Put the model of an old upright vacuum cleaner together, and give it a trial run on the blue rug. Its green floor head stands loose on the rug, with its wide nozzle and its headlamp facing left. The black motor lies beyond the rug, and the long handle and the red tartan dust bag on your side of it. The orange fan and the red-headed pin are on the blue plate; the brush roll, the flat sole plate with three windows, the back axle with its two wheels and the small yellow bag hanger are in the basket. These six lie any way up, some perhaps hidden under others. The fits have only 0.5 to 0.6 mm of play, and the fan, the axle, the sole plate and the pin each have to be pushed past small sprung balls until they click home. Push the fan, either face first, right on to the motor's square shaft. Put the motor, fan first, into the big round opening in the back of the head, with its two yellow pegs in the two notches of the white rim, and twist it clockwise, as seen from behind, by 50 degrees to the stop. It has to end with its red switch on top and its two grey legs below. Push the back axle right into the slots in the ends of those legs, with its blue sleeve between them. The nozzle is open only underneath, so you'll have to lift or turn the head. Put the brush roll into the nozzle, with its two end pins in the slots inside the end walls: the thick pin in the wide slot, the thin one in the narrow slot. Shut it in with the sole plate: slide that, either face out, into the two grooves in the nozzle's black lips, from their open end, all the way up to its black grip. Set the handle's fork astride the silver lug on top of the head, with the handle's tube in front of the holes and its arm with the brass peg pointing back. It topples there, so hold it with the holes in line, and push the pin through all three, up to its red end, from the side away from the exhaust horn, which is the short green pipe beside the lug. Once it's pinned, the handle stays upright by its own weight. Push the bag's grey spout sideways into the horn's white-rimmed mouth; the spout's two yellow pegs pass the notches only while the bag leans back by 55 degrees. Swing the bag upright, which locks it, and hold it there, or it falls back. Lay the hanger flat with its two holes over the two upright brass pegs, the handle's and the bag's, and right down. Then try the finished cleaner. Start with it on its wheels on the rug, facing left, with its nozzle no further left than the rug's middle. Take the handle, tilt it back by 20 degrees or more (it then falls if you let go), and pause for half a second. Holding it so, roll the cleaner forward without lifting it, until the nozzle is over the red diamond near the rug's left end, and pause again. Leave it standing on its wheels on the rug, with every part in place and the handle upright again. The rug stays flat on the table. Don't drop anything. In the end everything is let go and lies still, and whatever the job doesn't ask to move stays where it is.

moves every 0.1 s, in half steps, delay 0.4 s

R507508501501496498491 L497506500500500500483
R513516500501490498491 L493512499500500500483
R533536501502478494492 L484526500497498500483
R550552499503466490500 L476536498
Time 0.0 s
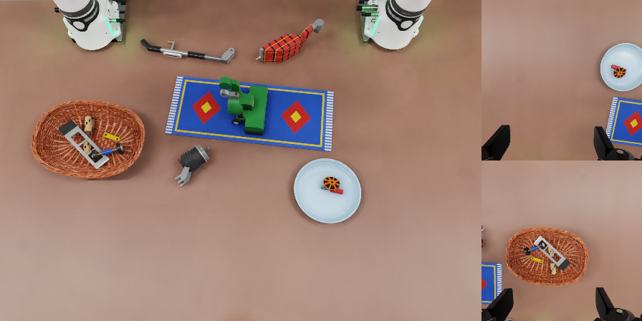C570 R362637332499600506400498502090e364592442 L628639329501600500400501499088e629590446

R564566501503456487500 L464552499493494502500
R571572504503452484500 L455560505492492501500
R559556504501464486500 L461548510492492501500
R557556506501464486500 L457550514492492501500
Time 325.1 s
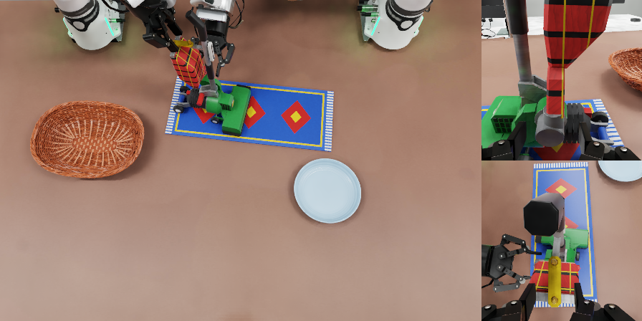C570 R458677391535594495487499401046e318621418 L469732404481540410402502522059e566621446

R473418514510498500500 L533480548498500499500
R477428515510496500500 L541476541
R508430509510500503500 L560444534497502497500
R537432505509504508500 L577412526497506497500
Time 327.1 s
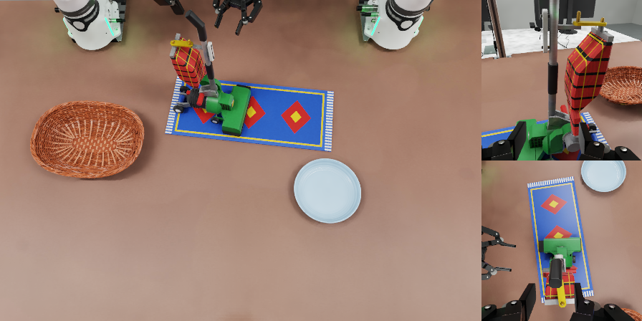C570 R468645389526596494475501403046e338606421 L486698418463539416408499540059e601594459

L542476493498502493500
L539480490499500494500
L536486491499500494500
L533490491499498494500
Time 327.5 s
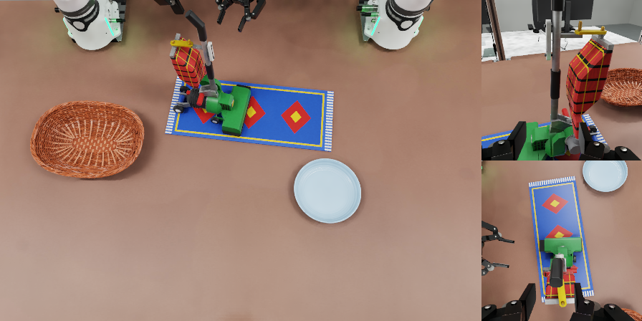C570 R468645390526596494476501403046e338606421 L488695419461539416409499542059e605592461

L533494491498498493500
L530494491498498493500
L530494491498498493500
L526492493
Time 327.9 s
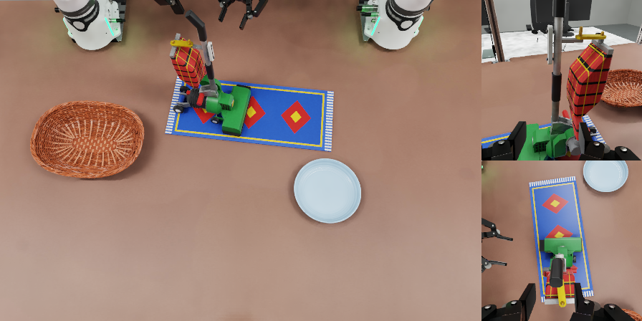C570 R468645390526596494476501403046e338606421 L489693419460539417409499542059e608592462

L519492495
L511494499
L504498501
hold
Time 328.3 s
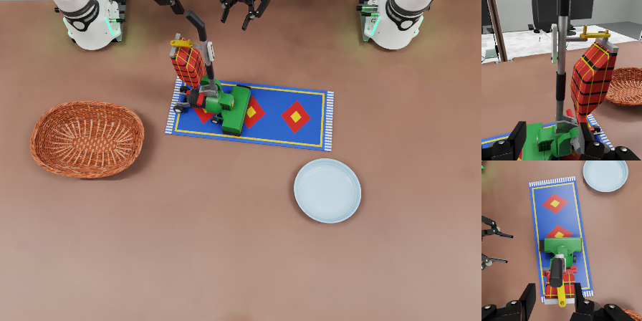C570 R468645390526596494476501403046e338606421 L491693418462539416409501542059e609591462

L496504502
L496504499
L496504499
L496504499
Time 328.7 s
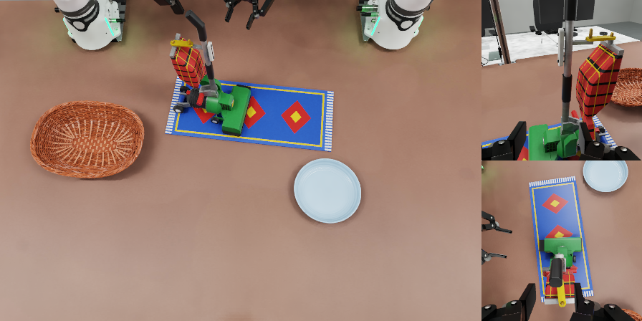C570 R468645390526596494476501403046e338606421 L494692417462539416409502542059e612591464

L494504501
L494504501
L494504501
L494504501
R508520499 L494504501
R514538499 L494504501
R520548498 L494504501
R523550493 L494502501
R523542493 L494502501
R522528492 L494500501
R520522491
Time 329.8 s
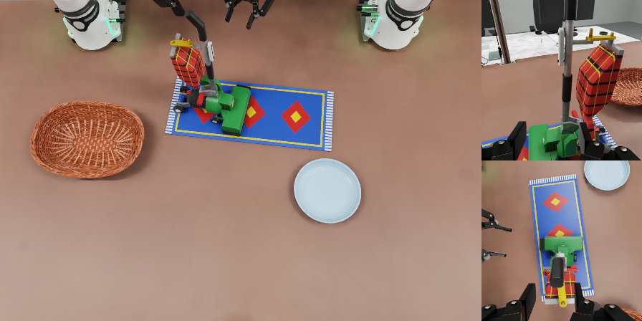C570 R468648390526596495477501403046e338607421 L494692418462539416409502542059e612591464

R520518491
R522520489
R522520489
R522522489494500498500
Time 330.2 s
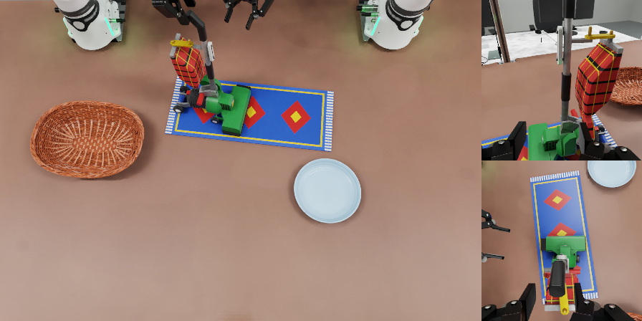C570 R469654390526597496477502403046e338607421 L493693418462540416409502542059e611591463

R522518489494500498500
R520512488494500498500
R519506490494500498500
R517502488493500499500
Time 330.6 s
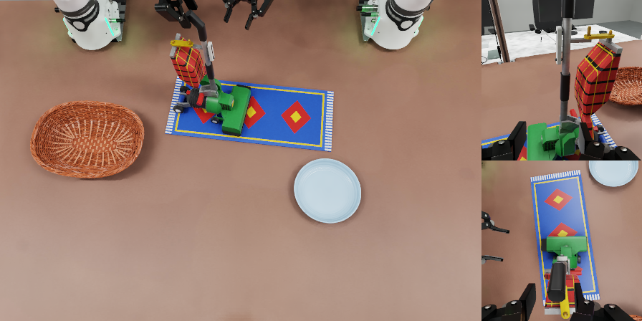C570 R470656390526596497477503403046e338607420 L493693418462540416409502542059e611591463

R519502490493500499500
R519502490493500499500
R515502491494500498500
R511500493
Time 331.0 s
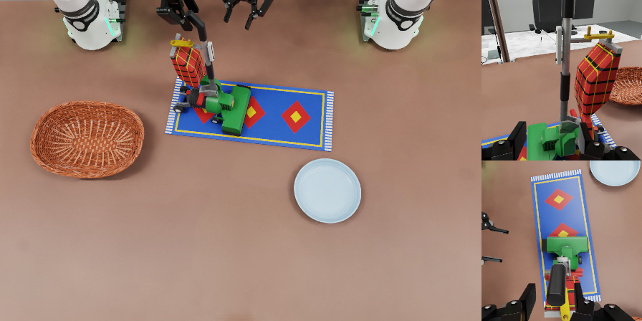C570 R470658390527596498477504403046e338607420 L493693418462540416409502542059e611591463

R505498494
R503498497
R500496497
R500496500
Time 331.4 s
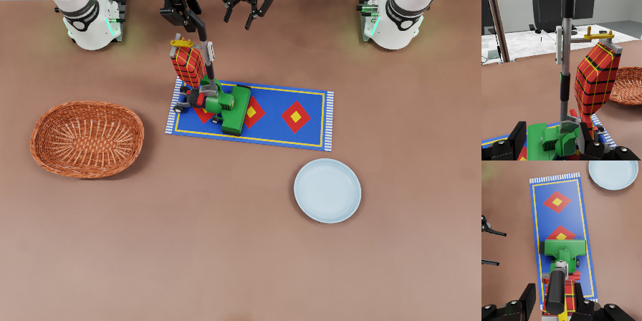C570 R472659390527596495478501402046e339607419 L493693418462540416409502542059e611591463

hold
R500498500500502500460
R500498500500502500460
R500498500500500500460
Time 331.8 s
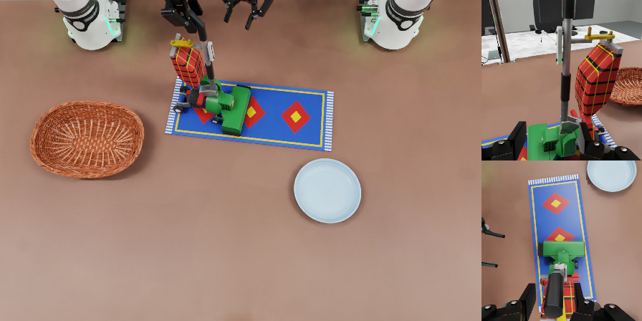C570 R472659389527596495478501403046e339608419 L493693418462539416409502542059e611591463

R499498502500500500474
R499498502500500500482
R499498502500500500481
R499498502500500500481
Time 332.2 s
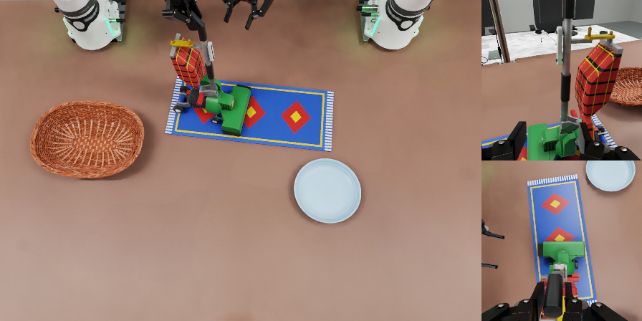C570 R473658389528596494477501403023e339608419 L493693418462539416409502542059e611591463

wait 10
R494500501
R492500501
R481500505499500494490
R469500506498500490490
R453502511495500483490
R439504512496498476490
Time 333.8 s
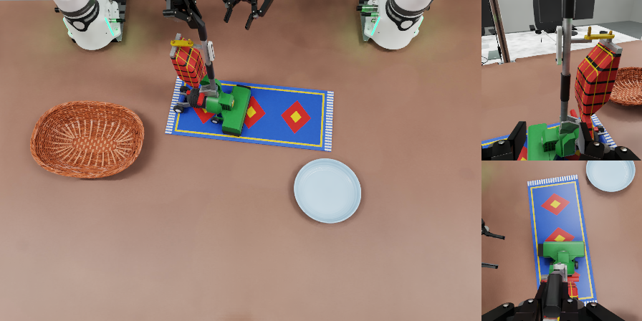C570 R473658389528596494477501403019e338608419 L493693418462539416409502542059e611591463

R427506513496498471490
R421508515494498467490
R418512518493498464490
R419514524493496464490
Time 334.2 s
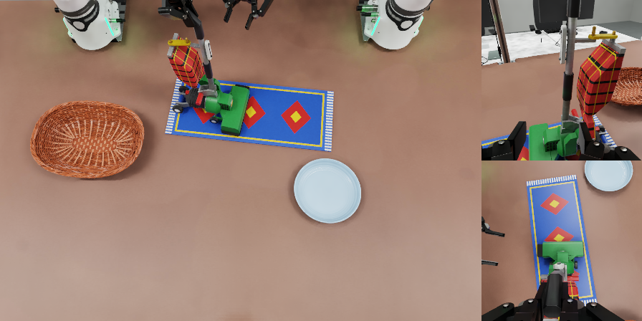C570 R470658390529595493476500403019e334609420 L493693418462539416409502542059e611591463

R419518527493496464490
R425520529492496465490
R446518525494496472490
R453518526495496475490
